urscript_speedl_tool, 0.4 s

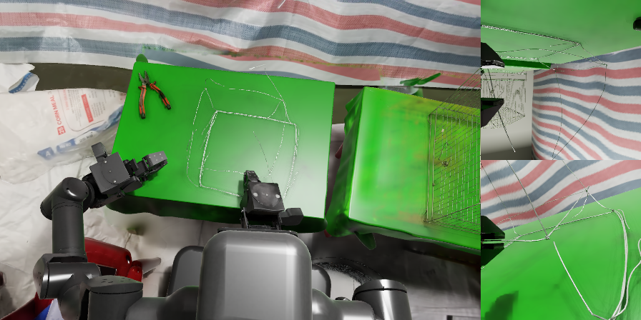R 21 1171 335, -17 41 90, -27 85 -44, 3. L -237 1143 378, 88 2 48, 2 -100 -1, 33. Camera 1246, -1 95 31, 100 1 0

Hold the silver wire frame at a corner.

speedl(in_tool([0.001, -0.066, -0.027, -0.07, -0.23, 0.05]), a=5) # right
rq_move(255) # right
speedl(in_tool([0.000, 0.000, 0.000, 0.00, 0.00, 0.00]), a=5) # left
rq_move(175) # left
